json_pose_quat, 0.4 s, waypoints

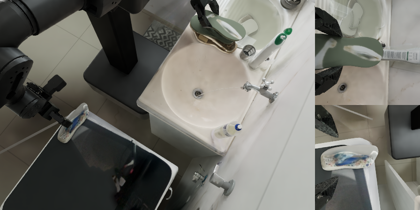R -59 -574 62, 20 0 -98, 97 -13 20, 95. L 280 176 118, 69 3 -73, 5 -100 0, 69. Camera 377 -528 996, -13 23 -96, 85 52 1
{"right": {"position": [-0.059, -0.574, 0.062], "rotation": [0.067, 0.747, 0.657, 0.075], "gripper": 0.095}, "left": {"position": [0.280, 0.176, 0.118], "rotation": [0.007, -0.929, -0.023, -0.370], "gripper": 0.069}}

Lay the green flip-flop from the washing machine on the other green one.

{"right": {"position": [-0.057, -0.572, 0.053], "gripper": 0.094}, "left": {"position": [0.280, 0.175, 0.114], "gripper": 0.055}}
